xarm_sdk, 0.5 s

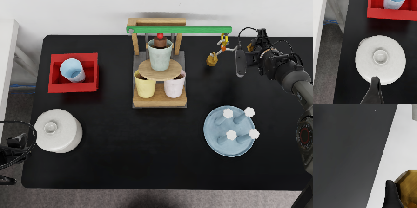R 555 -348 139, 67 -10 -73, 73 20 65, 37. L 228 314 327, 55 4 -83, 8 -100 0, 57. Camera 149 -6 859, 28 -1 -96, -2 -100 0
right.set_servo_cartesian([554.9, -347.5, 139.4, 138.4, 12.0, 94.8])
right.set_gripper_position(313)
left.set_servo_cartesian([228.1, 313.9, 327.5, 179.9, -33.4, 4.6])
left.set_gripper_position(485)

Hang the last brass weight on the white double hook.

right.set_servo_cartesian([579.7, -319.7, 159.3, 129.4, 17.3, 103.3])
right.set_gripper_position(202)
left.set_servo_cartesian([228.1, 313.8, 327.4, 179.9, -33.4, 4.7])
left.set_gripper_position(493)
